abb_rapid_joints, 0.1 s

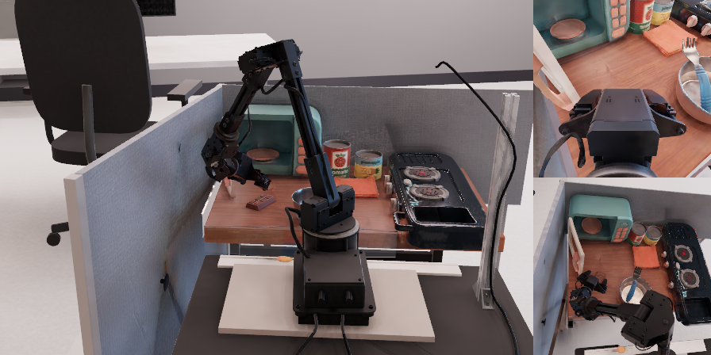R joints 49 22 32 -77 58 140, 303 142 63, 71 -45 -55, -54 -84 -2, 51. Camera -999 53 566, 93 4 -36, 5 -100 0
MoveAbsJ [48.5,22.3,31.8,-77.1,57.5,139.9], vmax, fine, tool0;
g_MoveTo 50.7;

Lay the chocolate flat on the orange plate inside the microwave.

MoveAbsJ [48.1,23.8,31.7,-78.3,56.7,141.2], vmax, fine, tool0;
g_MoveTo 51.2;
